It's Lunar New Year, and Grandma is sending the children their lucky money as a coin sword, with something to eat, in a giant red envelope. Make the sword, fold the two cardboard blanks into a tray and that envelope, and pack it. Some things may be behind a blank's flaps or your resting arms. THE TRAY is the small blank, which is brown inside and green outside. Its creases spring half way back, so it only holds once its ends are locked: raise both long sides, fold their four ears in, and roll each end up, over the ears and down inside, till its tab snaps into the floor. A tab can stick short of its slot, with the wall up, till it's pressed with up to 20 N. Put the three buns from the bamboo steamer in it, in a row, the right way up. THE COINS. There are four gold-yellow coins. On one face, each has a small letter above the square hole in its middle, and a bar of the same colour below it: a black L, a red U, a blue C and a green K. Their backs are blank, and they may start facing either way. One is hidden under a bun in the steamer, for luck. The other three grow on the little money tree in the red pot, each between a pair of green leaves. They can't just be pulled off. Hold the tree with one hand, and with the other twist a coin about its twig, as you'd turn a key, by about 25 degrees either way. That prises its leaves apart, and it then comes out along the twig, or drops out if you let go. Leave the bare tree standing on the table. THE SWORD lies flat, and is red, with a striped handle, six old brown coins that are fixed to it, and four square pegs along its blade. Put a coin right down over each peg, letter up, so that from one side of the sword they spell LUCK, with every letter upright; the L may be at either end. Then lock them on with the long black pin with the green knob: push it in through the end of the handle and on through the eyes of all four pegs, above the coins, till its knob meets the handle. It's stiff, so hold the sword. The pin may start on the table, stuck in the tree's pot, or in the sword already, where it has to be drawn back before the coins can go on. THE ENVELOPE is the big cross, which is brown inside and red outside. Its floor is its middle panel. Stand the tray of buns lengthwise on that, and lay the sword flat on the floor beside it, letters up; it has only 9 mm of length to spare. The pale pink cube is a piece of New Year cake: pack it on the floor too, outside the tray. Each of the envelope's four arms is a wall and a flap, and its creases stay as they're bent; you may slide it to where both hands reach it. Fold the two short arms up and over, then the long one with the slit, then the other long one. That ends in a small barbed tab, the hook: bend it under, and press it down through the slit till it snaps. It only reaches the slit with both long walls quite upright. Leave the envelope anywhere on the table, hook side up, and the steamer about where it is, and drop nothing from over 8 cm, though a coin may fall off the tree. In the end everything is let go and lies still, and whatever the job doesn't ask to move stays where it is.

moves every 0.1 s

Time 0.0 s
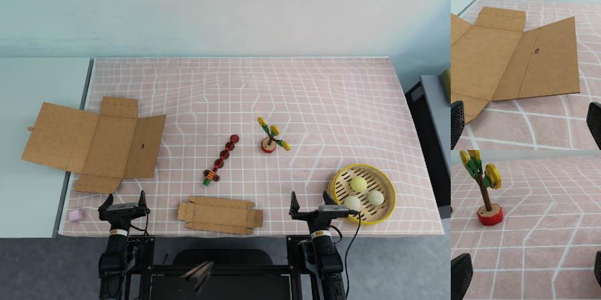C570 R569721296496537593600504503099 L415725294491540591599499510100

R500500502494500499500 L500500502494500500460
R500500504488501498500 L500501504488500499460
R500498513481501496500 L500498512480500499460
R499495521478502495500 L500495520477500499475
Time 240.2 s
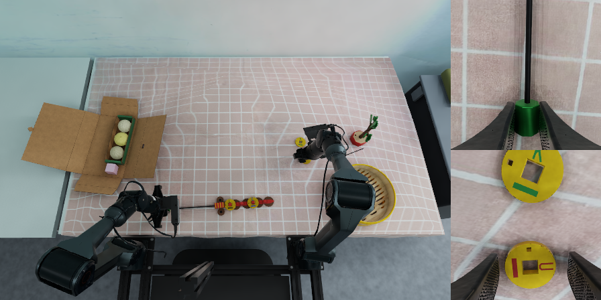C570 R579752338498600506597500523055 L444750285520598501507500400019

R498506494
R498505493
R498506493
R498506493
R498505493498499500473
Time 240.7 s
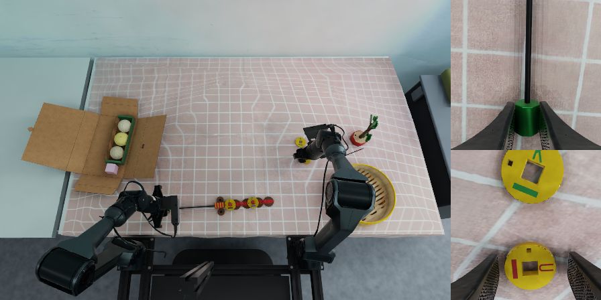C570 R579752338498600507597500523048 L444750285520598501507500400019

R498505493498499500473
R498505493498499500486
R498505493498499500488
R498505493498499500488
R498505493498499500488
R498505493
R498505493
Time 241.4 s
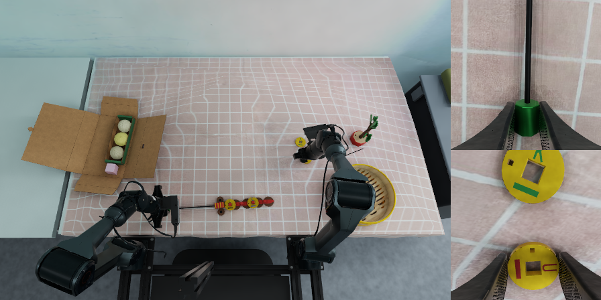C570 R579752338498600507597500523041 L444750285520598501507500400019

R497489493
R497473493
R480464481498490500490
R462458472499480500490
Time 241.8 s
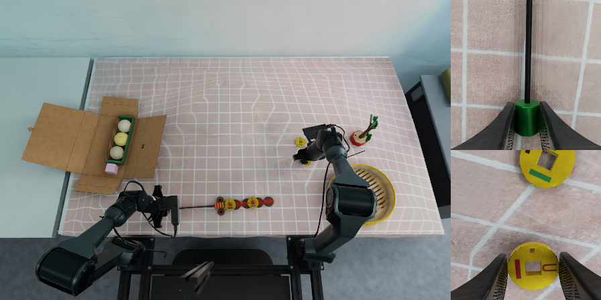C570 R576746334497600505596501528041 L444750285520598501507500400019

R447468464500469499490
R440480456499462499490
R439488454499457499490
R440489454500454499490
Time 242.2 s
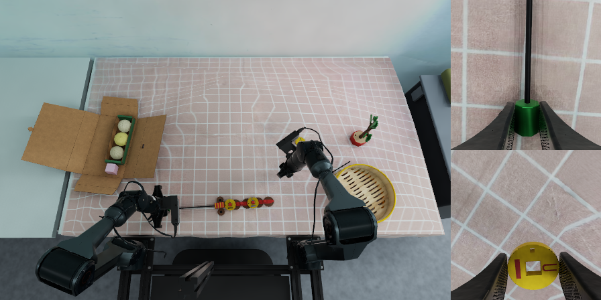C570 R557740322496600503579501561041 L444750285520598501507500400019

R441488455500453499490
R441488455501452499490
R440488455501455499490
R440489454500457499490
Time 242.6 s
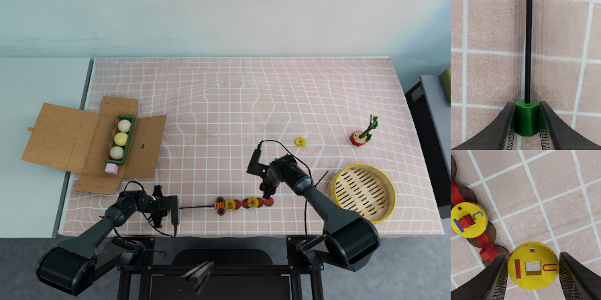C570 R532737305494600501529501596041 L444750285520598501507500400019

R441493454500464499490
R441496456501470500490
R458512472501483500490
R475527487501493500490
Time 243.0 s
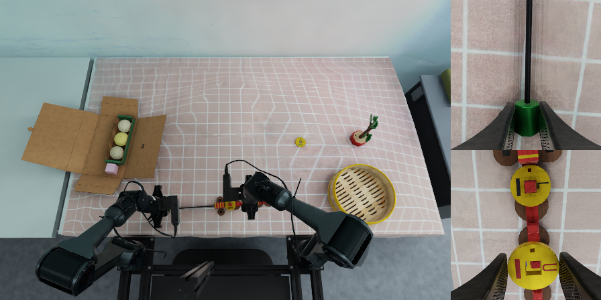C570 R516737291496600498497502600041 L444750285520598501507500400019

R489523499
R495512502
R498503502
R499500502
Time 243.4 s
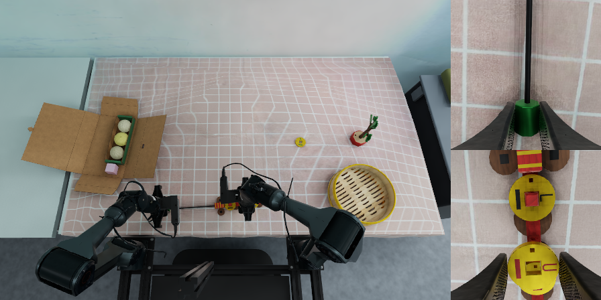C570 R514743291495600498496501600041 L444750285520598501507500400019

hold
hold
R498502501
R496504501
R494506501
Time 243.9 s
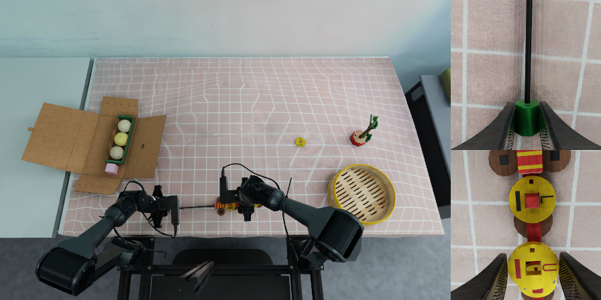C570 R514744291495600498496502600041 L444750285520598501507500400019

R493506502
R495503502
R496501502
R497499502
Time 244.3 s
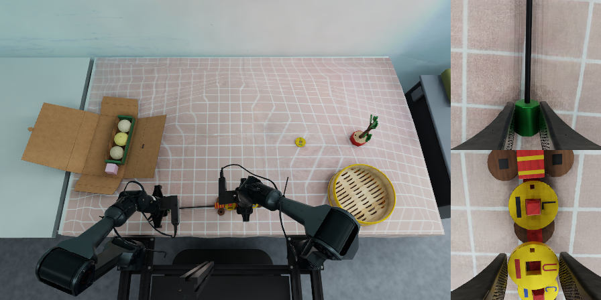C570 R513746291496600498496502600041 L444750285520598501507500400019

R497499502
R498499502
R498499502
R498498503
R498499503
R498499502
R498498502
R498498502
R498498502
R498498502
R498498502
R498498502
R498498502
R498499502
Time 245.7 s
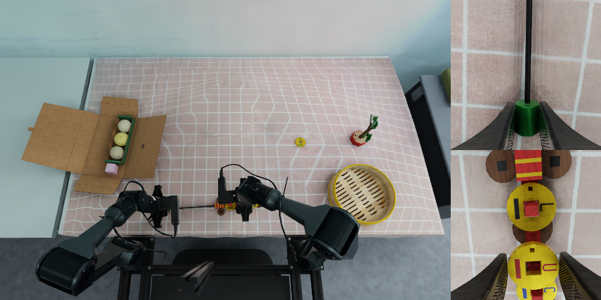C570 R512746291496600499497501600041 L444750285520598501507500400019

hold
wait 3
R500503500500499500490
R500506500
R500508500
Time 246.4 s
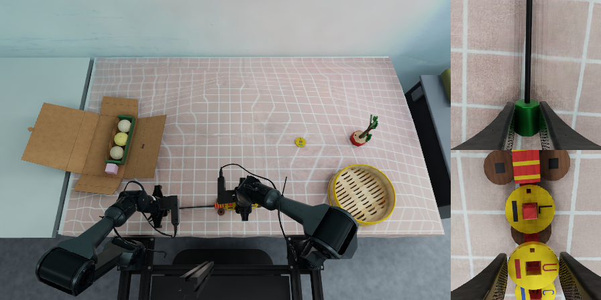C570 R512746291496600499497501600041 L444750285520598501507500400019

R500509500500498500490
R501508499
R502506498
R501504499
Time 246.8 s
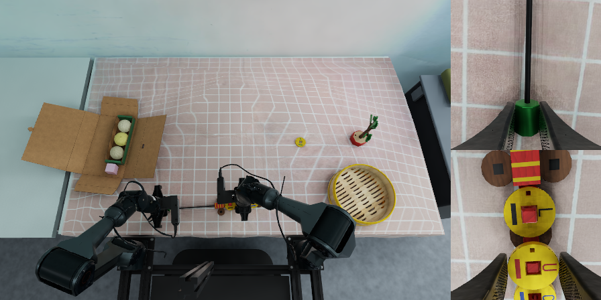C570 R512748291496600499496501600041 L444750285520598501507500400019

R501504499
R501503499
R501503499
R501503499
R501503499
R501502499
R501502499
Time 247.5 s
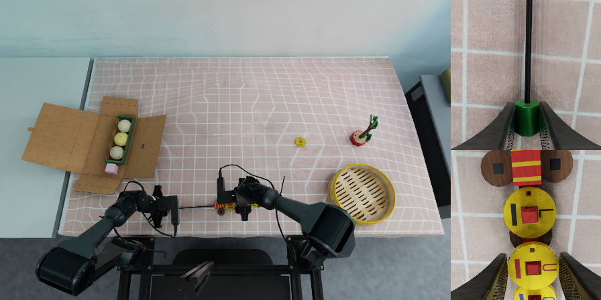C570 R512748291496600499495501600041 L444750285520598501507500400019

R501501499
hold
hold
hold
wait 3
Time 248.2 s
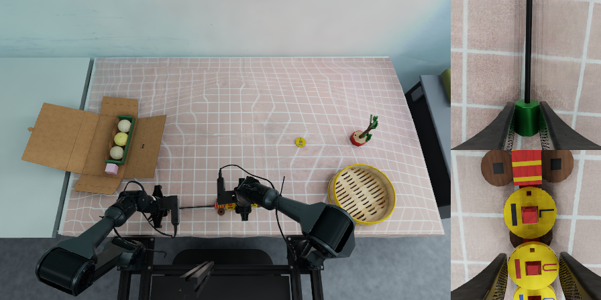C570 R512748291496600499495501600041 L444750285520598501507500400019

hold
R501503499
R500505500
R500507500
R500508500
R500506500
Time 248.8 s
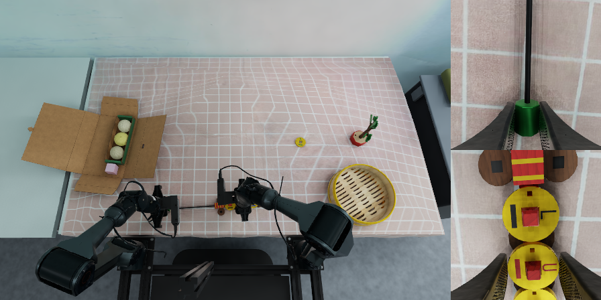C570 R512750291496600499494501600041 L444750285520598501507500400019

R500503500
hold
hold
R500501499500500500516
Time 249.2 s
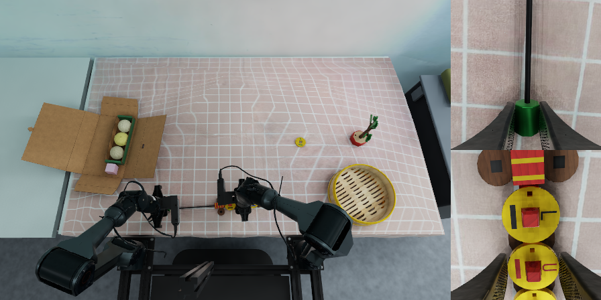C570 R512751291496600499494501600043 L444750285520598501507500400019

R500501499500500500516
R500501500500500500510
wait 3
R500499500
R500496500
R502481502
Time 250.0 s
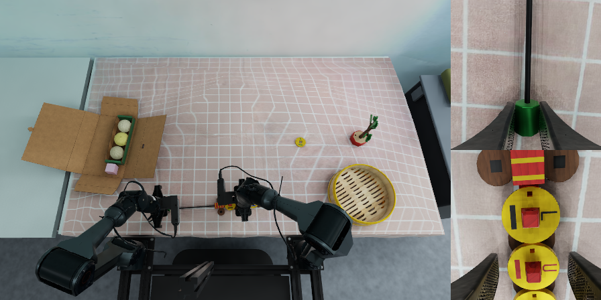C570 R512751291496600499494501600055 L444750285520598501507500400019

R504465504
R521463523501505501500
R539468542501510502500
R552480555501515502500
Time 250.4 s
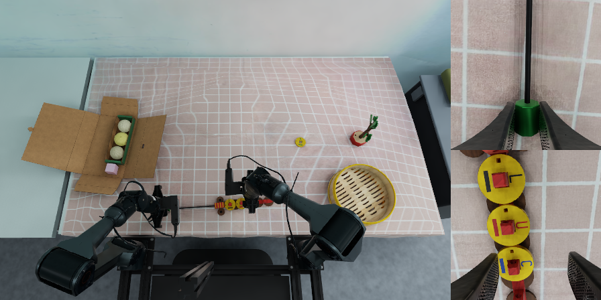C570 R520742300496600499502501600055 L444750285520598501507500400019

R555486558501517503500
R554488559502519504500
R554490559502520504500
R555492559501521504500
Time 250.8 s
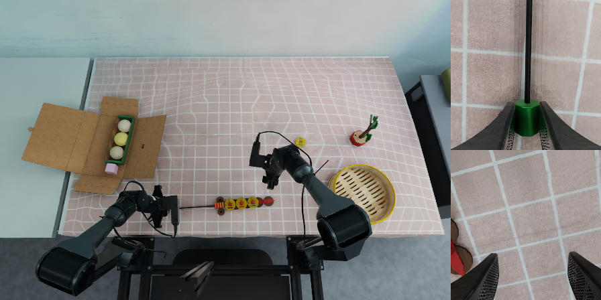C570 R537740317492600503521499598055 L444750285520598501507500400019

R555493558501522504500
R555493558500521504500
R555492558500520503500
R556493558500516503500
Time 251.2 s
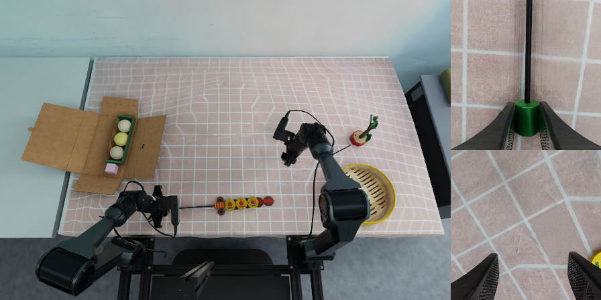C570 R559739340490599506547499588055 L444750285520598501507500400019

R556493557501513503500
R544503544500508502500
R531513532500504501500
R515511516
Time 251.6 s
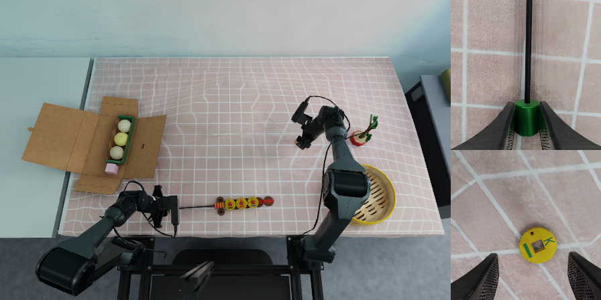C570 R574742354490599507555500584055 L444750285520598501507500400019

R505504507
R502496504
R501494504
R501494503
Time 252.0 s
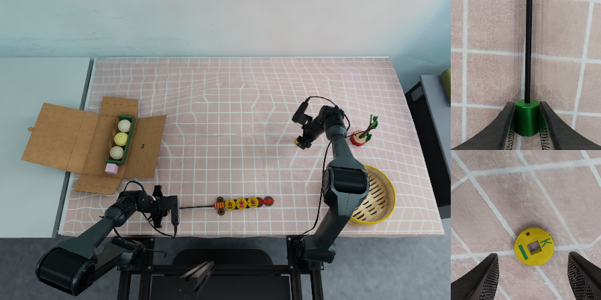C570 R574743354489599506555501584055 L444750285520598501507500400019

R501494503
R501495503
R501495503
R501494503
R501495503
R501495503
R501495503
R501494503
R501495503
R501496502
R500496502
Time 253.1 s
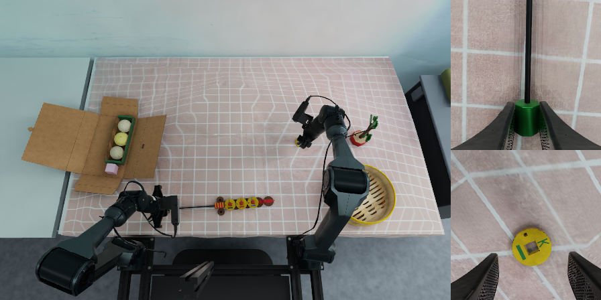C570 R574743355489599507555500584055 L444750285520598501507500400019

R500496501
R500496501
R500497501
R500496501
R500497501
R500497501
R500496501
R500497501
R500497501
R502509499
R503522497
R503525497
R502523498
R501517500
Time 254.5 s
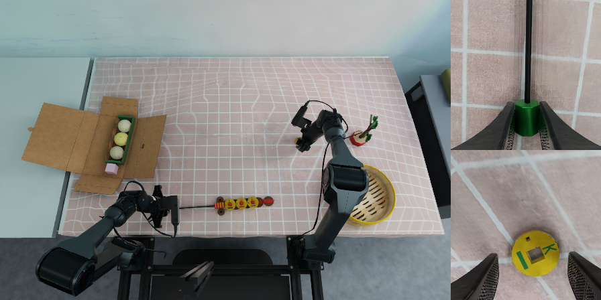C570 R575750354489599506555501584055 L444750285520598501507500400019

R501515501
R501510500
R500505499
R500502499
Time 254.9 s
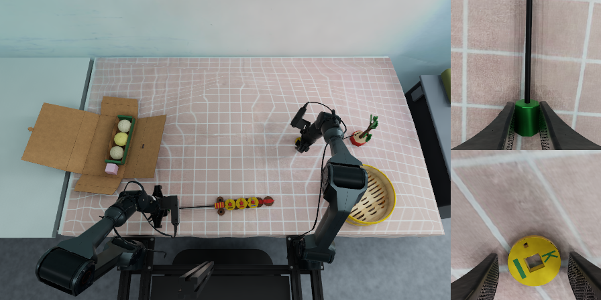C570 R575753354489599507555500584055 L444750285520598501507500400019

R500502499
R500502499
R501502499
R500502498500501501472
R500502498500501501472
R501502498500501500485
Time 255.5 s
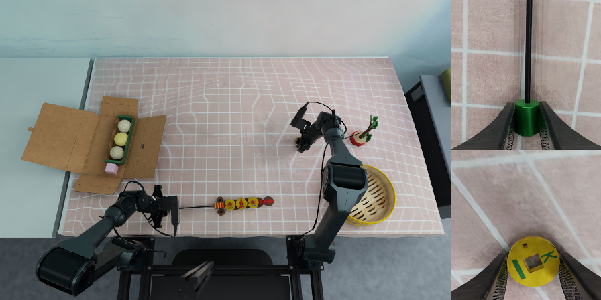C570 R575753354488599507555500584041 L444750285520598501507500400019

R501502498499501500487
R501502498499501500487
R501502498499501500487
R501502498
R501502498
R500487497
R500472497
R490462481500498500490
R479454468501496500490
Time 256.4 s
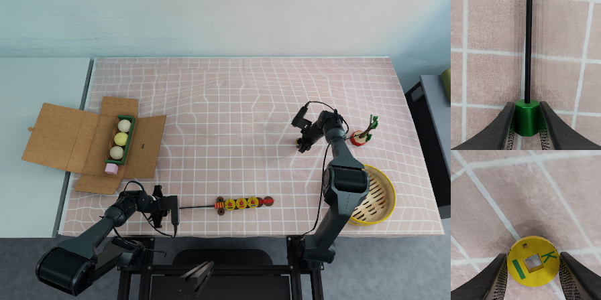C570 R574747351488599506555502583041 L444750285520598501507500400019

R468464453502494499490
R460477443501492500490
R459486439500491500490
R460488442502491500490
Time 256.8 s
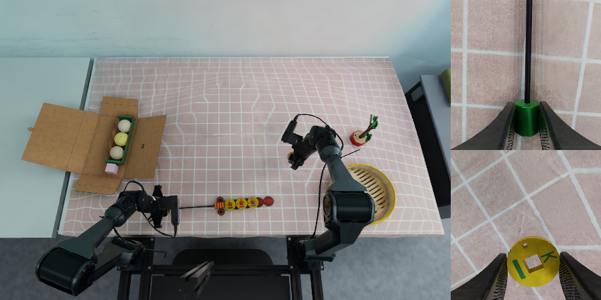C570 R561740331487599503547504588041 L444750285520598501507500400019

R460488444503491499490
R460487444503491500490
R460488443502491500490
R460488442502492500490
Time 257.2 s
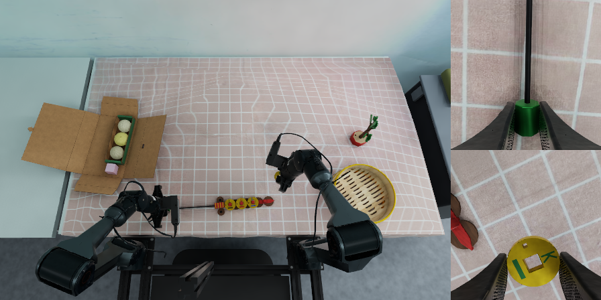C570 R548737314487599502538503592041 L444750285520598501507500400019

R461494442502493500490
R461500442502495500490
R474515462502498501490
R486528482
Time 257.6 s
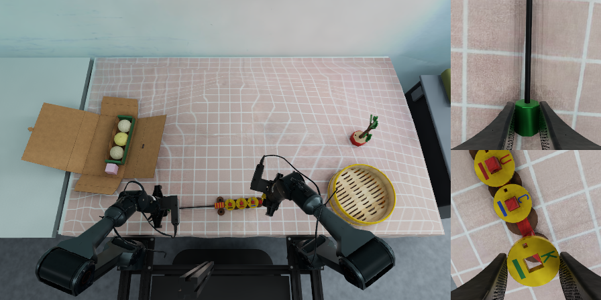C570 R535739294488599501532503595041 L444750285520598501507500400019

R495521497503500501490
R496510501
R497502502
R498500501
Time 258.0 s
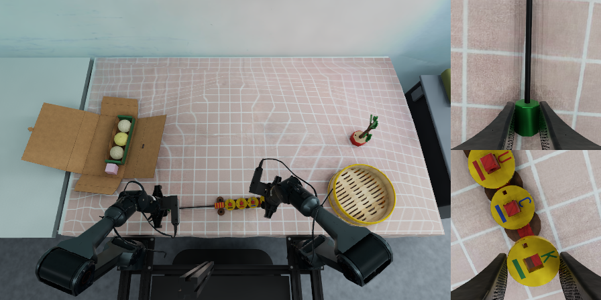C570 R535743294487599503532501595041 L444750285520598501507500400019

hold
hold
R499503500
R499506500
R499508499
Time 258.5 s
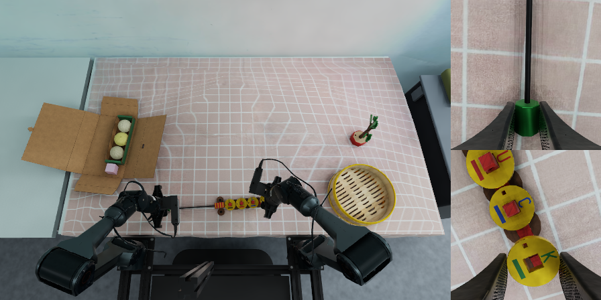C570 R535744294488599503532501595041 L444750285520598501507500400019

R499507499
R499505499
R499502500
hold
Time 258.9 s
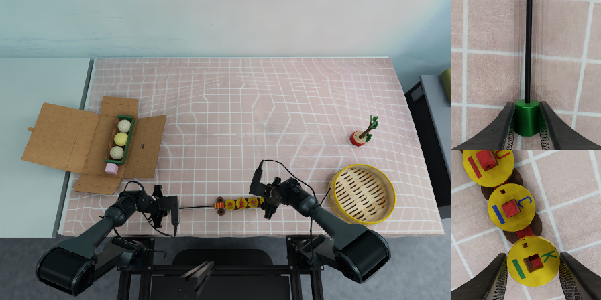C570 R535746294488599503532501595041 L444750285520598501507500400019

hold
hold
R498503500
R498506500
R498508499
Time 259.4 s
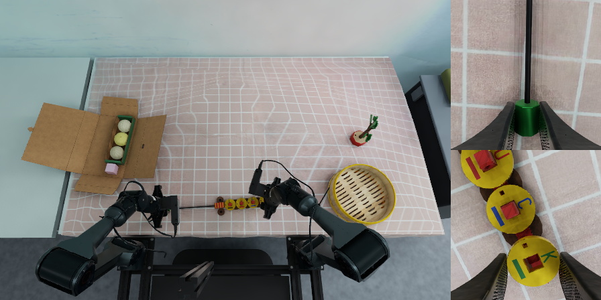C570 R535747294488599503532501595041 L444750285520598501507500400019

R499509499
R499506499
R499504499
hold
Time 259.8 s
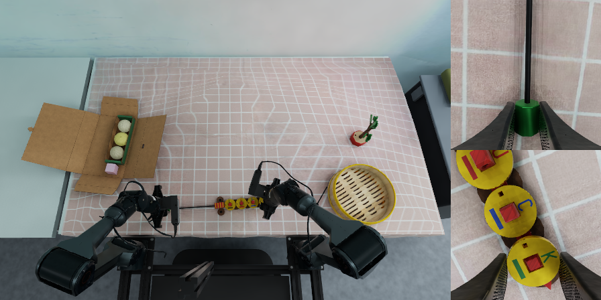C570 R535749294487599504532501595041 L444750285520598501507500400019

hold
hold
hold
R500502499
R500503499500501500490
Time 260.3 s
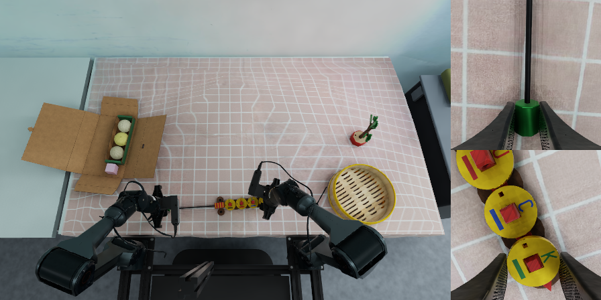C570 R535749293487599504532501595041 L444750285520598501507500400019

R500505498
R500505498
R499505498500502500490
R499505498
